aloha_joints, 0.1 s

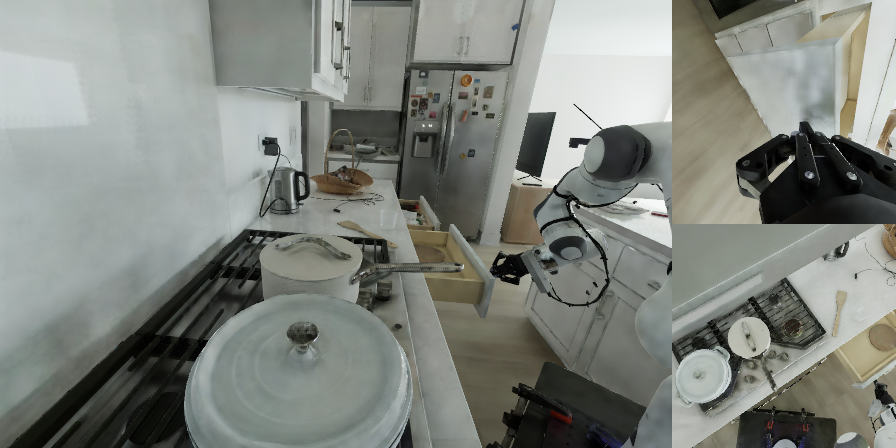R joints -54 37 -10 -109 85 128 -48, 424 -515 -113, 78 12 -62, 61 8 79, 0. Camera 196 586 426, 63 -69 -35, -73 -68 3
[-0.943, 0.649, -0.176, -1.903, 1.479, 2.228, -0.830, 0.00]

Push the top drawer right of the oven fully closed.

[-0.955, 0.701, -0.178, -1.838, 1.487, 2.231, -0.821, 0.00]
